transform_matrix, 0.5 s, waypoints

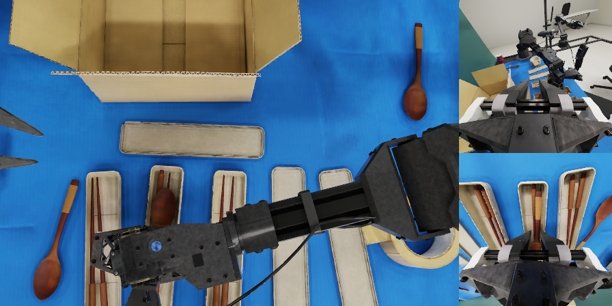R -145 106 28, 0 6 -100, 6 100 6, 17. L -45 199 285, -16 -96 -25, -96 20 -17, 22. Camera -135 12 681, 21 -2 -98, 1 -100 2
right matrix: -0.998 0.063 -0.002 -0.145 0.062 0.996 0.057 0.106 0.005 0.057 -0.998 0.028; gripper: 0.017
left matrix: -0.210 -0.965 -0.158 -0.045 -0.215 0.203 -0.955 0.199 0.954 -0.167 -0.250 0.285; gripper: 0.022

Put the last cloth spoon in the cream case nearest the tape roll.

right matrix: -0.998 0.062 -0.006 -0.131 0.061 0.995 0.078 0.084 0.010 0.077 -0.997 0.080
left matrix: -0.460 -0.850 -0.255 -0.076 -0.297 0.419 -0.858 0.218 0.837 -0.319 -0.445 0.270; gripper: 0.021
